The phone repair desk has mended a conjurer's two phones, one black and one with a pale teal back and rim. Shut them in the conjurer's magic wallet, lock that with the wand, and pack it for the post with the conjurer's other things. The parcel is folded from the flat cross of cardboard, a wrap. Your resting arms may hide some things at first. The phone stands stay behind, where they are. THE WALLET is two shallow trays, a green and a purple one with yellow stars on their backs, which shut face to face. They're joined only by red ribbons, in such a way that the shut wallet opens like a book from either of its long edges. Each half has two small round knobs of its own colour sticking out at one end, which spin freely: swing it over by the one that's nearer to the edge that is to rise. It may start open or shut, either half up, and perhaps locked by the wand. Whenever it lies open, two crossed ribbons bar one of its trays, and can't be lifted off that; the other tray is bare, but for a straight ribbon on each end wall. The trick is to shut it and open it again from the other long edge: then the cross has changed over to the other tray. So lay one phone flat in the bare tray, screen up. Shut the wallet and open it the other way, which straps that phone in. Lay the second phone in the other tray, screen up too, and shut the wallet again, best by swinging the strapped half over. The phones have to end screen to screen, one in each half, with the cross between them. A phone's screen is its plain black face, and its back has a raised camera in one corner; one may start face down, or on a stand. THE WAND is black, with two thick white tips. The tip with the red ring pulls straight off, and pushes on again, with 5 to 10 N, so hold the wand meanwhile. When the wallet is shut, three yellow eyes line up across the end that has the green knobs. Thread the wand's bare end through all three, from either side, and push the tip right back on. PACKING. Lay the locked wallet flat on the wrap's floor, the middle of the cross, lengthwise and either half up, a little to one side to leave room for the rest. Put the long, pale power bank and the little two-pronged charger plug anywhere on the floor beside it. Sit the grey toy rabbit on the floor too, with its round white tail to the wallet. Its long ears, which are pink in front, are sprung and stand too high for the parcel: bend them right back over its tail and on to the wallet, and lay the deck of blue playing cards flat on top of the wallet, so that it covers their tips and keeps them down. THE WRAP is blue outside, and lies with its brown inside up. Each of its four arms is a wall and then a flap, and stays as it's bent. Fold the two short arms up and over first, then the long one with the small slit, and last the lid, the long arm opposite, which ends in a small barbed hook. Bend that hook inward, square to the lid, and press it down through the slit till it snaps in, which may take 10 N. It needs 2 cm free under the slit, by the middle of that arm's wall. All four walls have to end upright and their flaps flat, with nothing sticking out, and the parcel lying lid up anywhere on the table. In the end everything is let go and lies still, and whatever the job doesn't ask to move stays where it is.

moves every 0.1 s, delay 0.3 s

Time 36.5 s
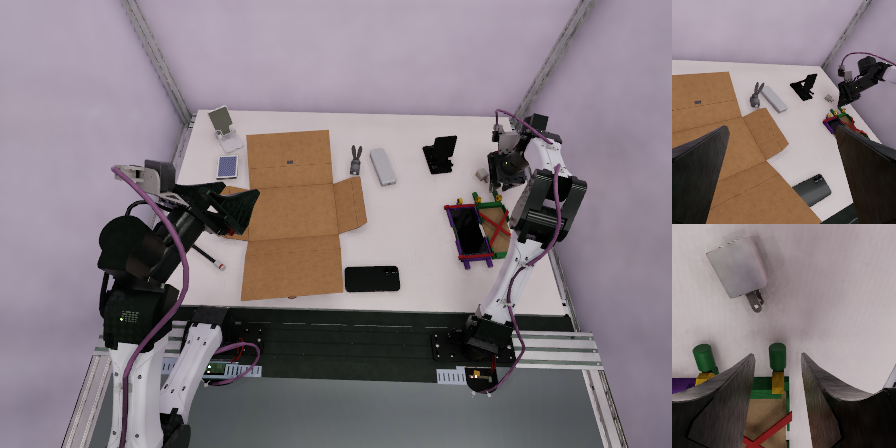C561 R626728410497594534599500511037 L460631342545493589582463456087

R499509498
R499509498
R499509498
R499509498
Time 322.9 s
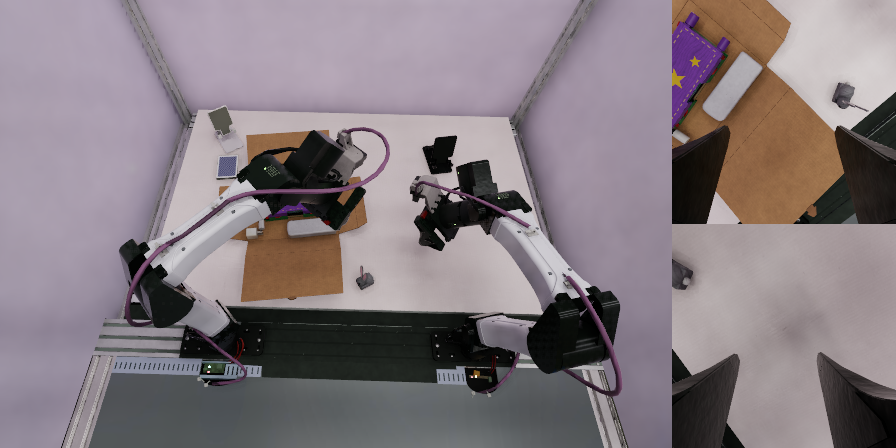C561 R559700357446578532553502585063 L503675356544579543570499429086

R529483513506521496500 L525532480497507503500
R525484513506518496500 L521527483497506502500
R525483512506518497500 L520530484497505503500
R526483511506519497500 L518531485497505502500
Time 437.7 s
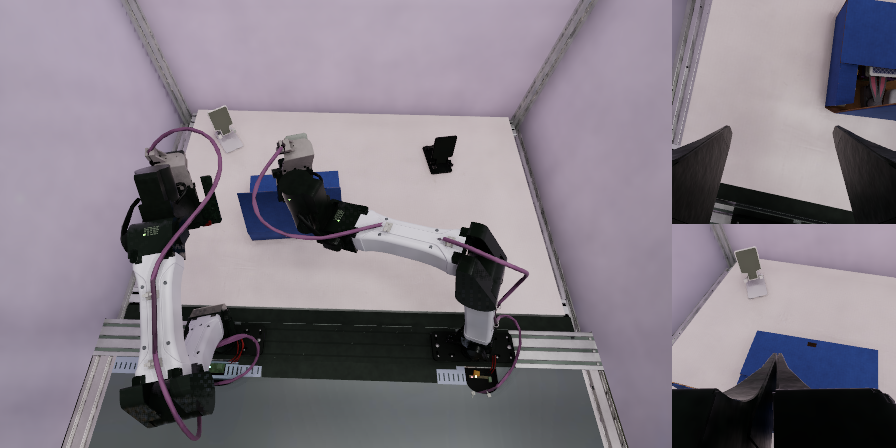C561 R474663378465511593594509534000 L423677358485563576598499519083

R502526500497500494500
R502526499497500494500
R502526499497500494500
R502525499497500495500
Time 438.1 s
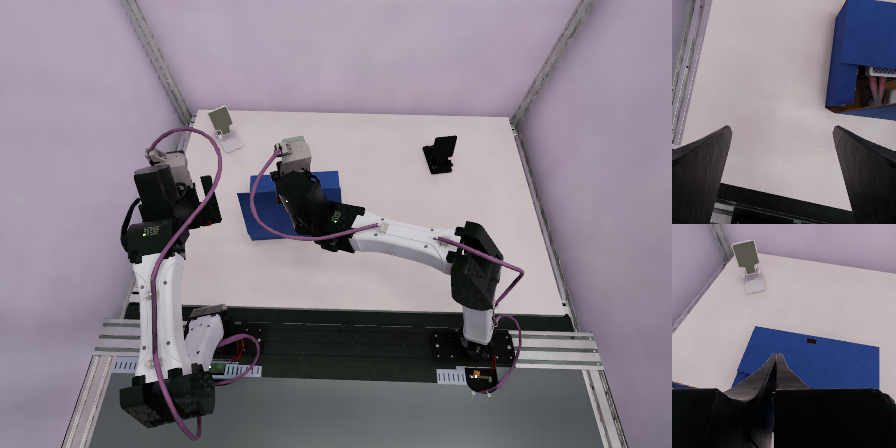C561 R473666378465513593594507534000 L423677358485563576598499519083

R502525498497500495500
R502524498497500495500
R502523498497500495500
R502523498497500495500
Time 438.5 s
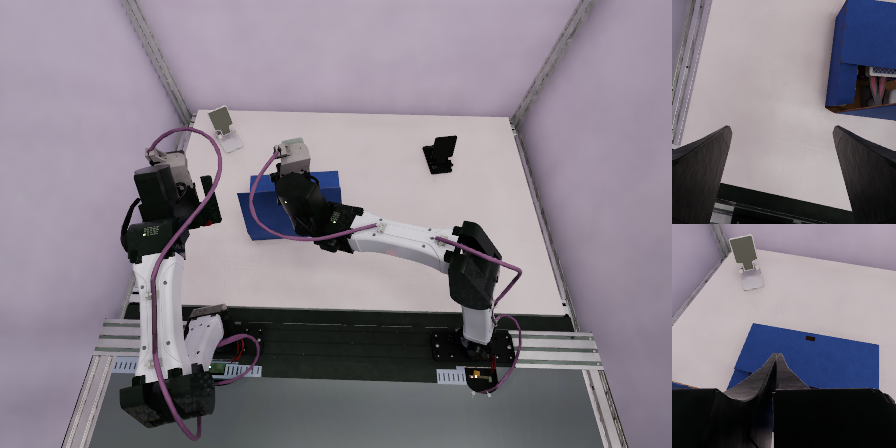C561 R473668378466514593594506534000 L423677358485563576598499519083

R502523498497500495500
R502523498497500495500
R503522498497500495500
R502521498497500495500
R502516499498500496500
R501508499
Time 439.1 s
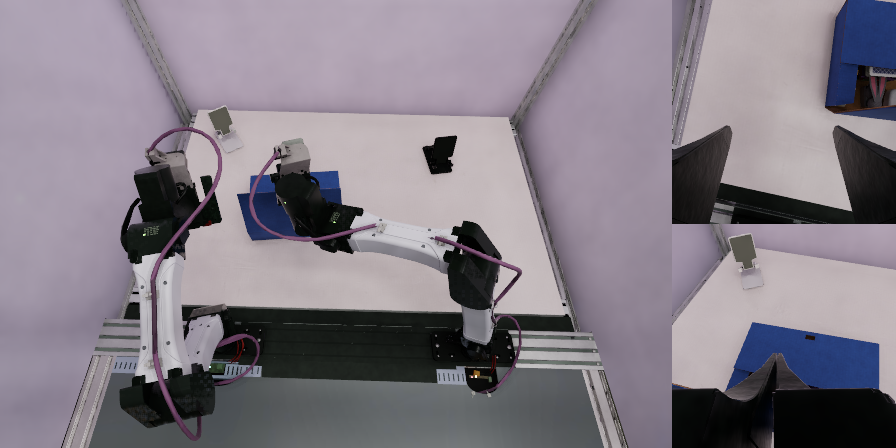C561 R473669378466515593594506534000 L423677358485563576598499519083

R501505499
R501506499
R501505499
R501505499
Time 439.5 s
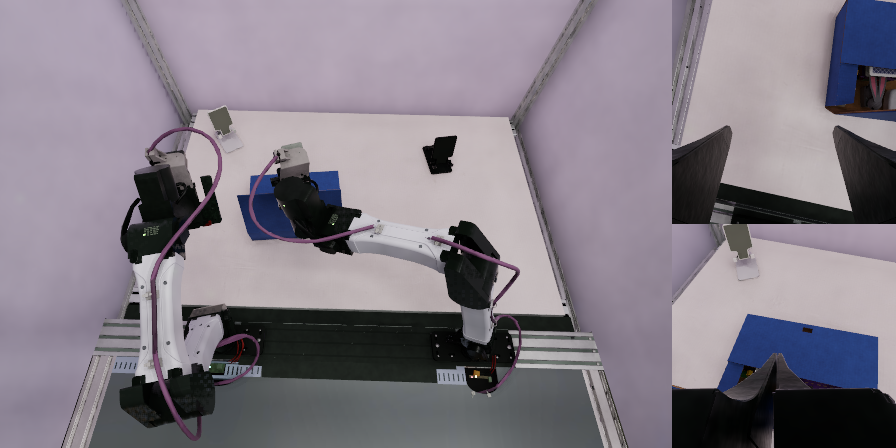C561 R474672378466517593594504533000 L423677358485563576598499519083

R501505499
R501505499
R501505499
R501505499
R501505499
R501505499
R501505499
R501505499
R501505499
R501505499
R501505499
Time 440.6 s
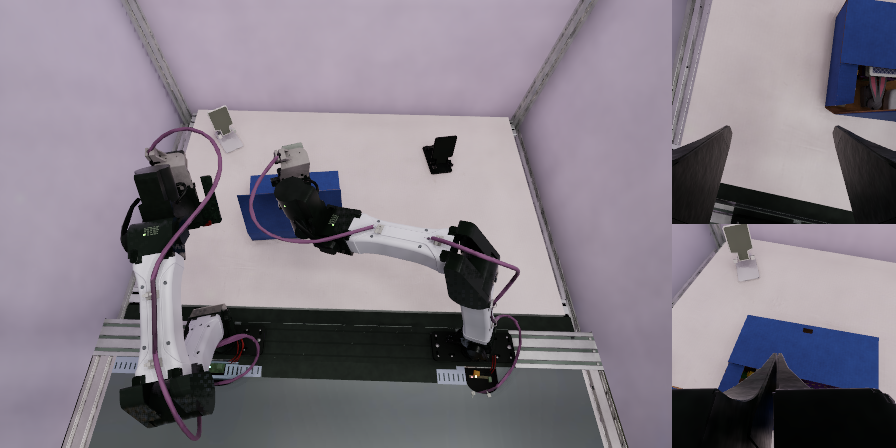C561 R474672378466516593594505533000 L423677358485563576598499519083

R501505499
R501505499
R501501496500499499500
R500496493
R504490485500497500500 L504494501
R508483478500496501500 L508487502500502500500
R518477479500497500514 L516476504498505500484
R523471483501497501506 L522469505497506500484
R521469490501498502505 L520476503495504499488
